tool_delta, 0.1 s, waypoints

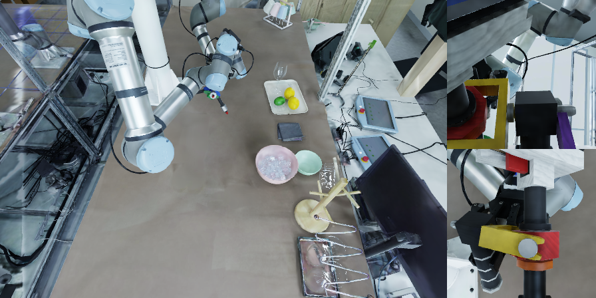R -22 722 969, -12 82 55, 93 29 -24, 22. L -71 731 1042, -46 -23 -86, -86 -11 50, 27. Camera 1009, 0 82 58, 100 0 0

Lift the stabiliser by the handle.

R501499501500500500478 L501500501500501500473
